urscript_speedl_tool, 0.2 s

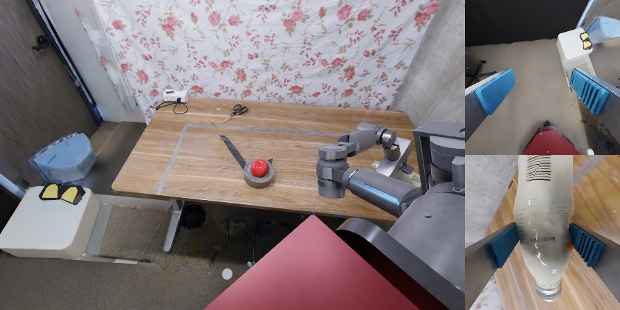R 643 688 532, 60 78 18, -54 56 -63, 63. L -665 645 33, -61 78 15, 24 0 97, 73. Base. Head -38 48. Camera 804, 0 74 67, 100 0 0

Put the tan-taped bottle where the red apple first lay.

speedl(in_tool([-0.017, 0.034, 0.046, 0.00, 0.00, 0.00]), a=5) # right
rq_move(113) # right
speedl(in_tool([0.000, 0.000, 0.000, 0.00, 0.00, 0.00]), a=5) # left
rq_move(0) # left
set_base([0.000, 0.000, 0.00])
set_head([0.00, 0.00])
